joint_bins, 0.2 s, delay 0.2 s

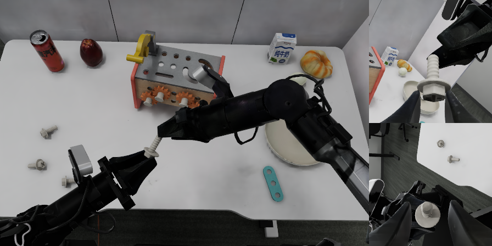R joints 36 85 -77 51 63 7, 216 14 331, -3 82 -57, 19 -56 -81, 34. L joints -66 55 -15 -22 -39 -13, 170 59 294, 61 -79 1, -67 -51 55, 21. Camera -2 -5 851, 41 -1 -91, 3 -100 3

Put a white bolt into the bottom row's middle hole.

128 139 125 120 112 127 86 134 136 124 136 129 116 0
